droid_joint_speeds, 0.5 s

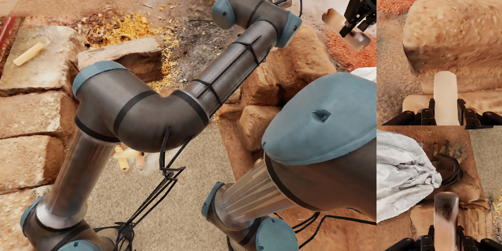R joints 49 -82 60 -68 -90 -38, 482 -496 551, 0 0 -100, 6 100 0, 33. L joints 43 -41 36 -108 -108 -136, 652 -378 376, 4 -49 -87, -99 7 -8, 34. Camera 83 2 841, 45 -9 -89, -10 -99 5

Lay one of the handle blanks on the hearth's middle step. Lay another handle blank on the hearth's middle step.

[0.00, 0.00, 0.00, 0.00, 0.00, 0.00, 0.99, 0.00, -0.01, 0.08, -0.07, 0.00, 0.00, 1.00]
